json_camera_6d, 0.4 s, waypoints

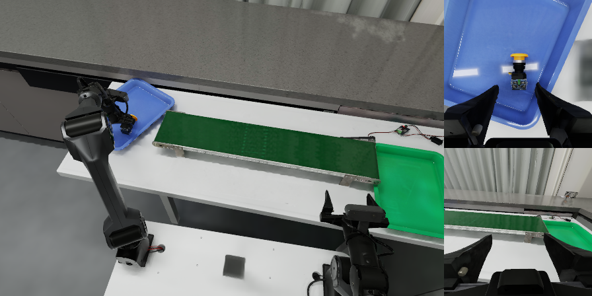R 341 133 766, 14 -68 72, 99 6 -13, 100. L -369 -88 1046, 9 32 94, 95 25 -18, 63. Camera 866, -1 -57 -82
{"right": {"position": [0.341, 0.133, 0.766], "rotation": [-0.045, -0.728, -0.684, 0.989, 0.064, -0.133], "gripper": 0.100}, "left": {"position": [-0.369, -0.088, 1.046], "rotation": [0.289, -0.914, 0.285, 0.953, 0.245, -0.180], "gripper": 0.063}}

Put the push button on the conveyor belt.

{"right": {"position": [0.341, 0.133, 0.766], "rotation": [-0.046, -0.728, -0.684, 0.989, 0.063, -0.134], "gripper": 0.100}, "left": {"position": [-0.368, -0.079, 1.067], "rotation": [0.285, -0.909, 0.305, 0.955, 0.241, -0.174], "gripper": 0.064}}
